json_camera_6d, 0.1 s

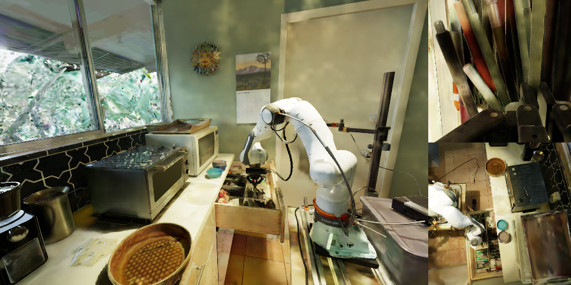R 307 333 1286, 7 97 22, -97 1 26, 7. Camera 495, -4 -98 -21
{"arm": {"position": [0.307, 0.333, 1.286], "rotation": [-0.245, 0.229, -0.942, -0.967, 0.013, 0.255], "gripper": 0.007}}

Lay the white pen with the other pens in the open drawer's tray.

{"arm": {"position": [0.303, 0.351, 1.295], "rotation": [-0.237, 0.217, -0.947, -0.970, -0.010, 0.241], "gripper": 0.000}}
